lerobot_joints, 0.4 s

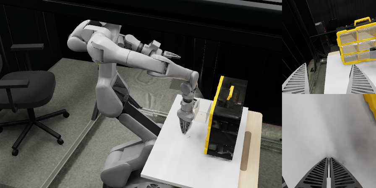R joints 0 -8 -122 -69 95 -58 2, 218 -38 14, 0 0 -100, 88 -48 0, 6. L joints 155 -18 -3 -168 27 20 -27, 110 256 309, 93 -1 -37, -11 -96 -26, 119. Base. Camera 290 -1589 1340, -18 81 -56, 98 22 0
{"right_j1.pos": 0.0, "right_j2.pos": -8.3, "right_j3.pos": -121.7, "right_j4.pos": -68.7, "right_j5.pos": 94.7, "right_j6.pos": -57.7, "right_j7.pos": 2.0, "right_grip.pos": 5, "left_j1.pos": 155.0, "left_j2.pos": -17.8, "left_j3.pos": -2.9, "left_j4.pos": -168.0, "left_j5.pos": 26.7, "left_j6.pos": 20.3, "left_j7.pos": -27.1, "left_grip.pos": 99, "forward.pos": 0.0, "left.pos": 0.0, "turn_left.pos": 0.0}

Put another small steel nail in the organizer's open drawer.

{"right_j1.pos": 0.7, "right_j2.pos": -9.0, "right_j3.pos": -121.8, "right_j4.pos": -71.6, "right_j5.pos": 94.3, "right_j6.pos": -57.7, "right_j7.pos": 1.8, "right_grip.pos": 0, "left_j1.pos": 155.0, "left_j2.pos": -17.8, "left_j3.pos": -2.9, "left_j4.pos": -168.0, "left_j5.pos": 26.7, "left_j6.pos": 20.3, "left_j7.pos": -27.1, "left_grip.pos": 99, "forward.pos": -0.2, "left.pos": -0.2, "turn_left.pos": 0.0}
